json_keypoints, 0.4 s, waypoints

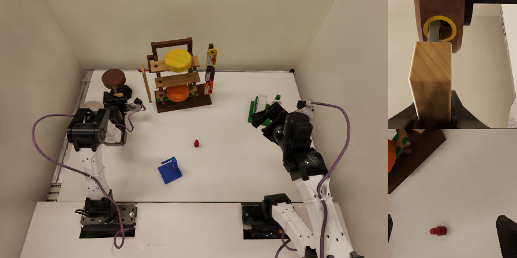R 266 -256 279, 90 6 -43, -23 -77 -59, 82. L 509 378 117, 97 23 0, 0 0 -100, 15. Camera -166 -8 964, 50 -1 -86, 0 -100 1
{"right": {"points": [157.4, -263.1, 330.2, 277.6, -216.9, 309.5, 254.0, -295.9, 248.9]}, "left": {"points": [392.8, 349.8, 117.2, 509.4, 377.6, 99.6, 509.5, 377.8, 134.2]}}

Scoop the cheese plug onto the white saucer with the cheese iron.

{"right": {"points": [157.4, -263.1, 330.4, 277.6, -216.9, 309.8, 254.0, -295.9, 249.1]}, "left": {"points": [397.1, 351.0, 113.8, 513.9, 378.6, 105.0, 513.4, 380.0, 124.9]}}
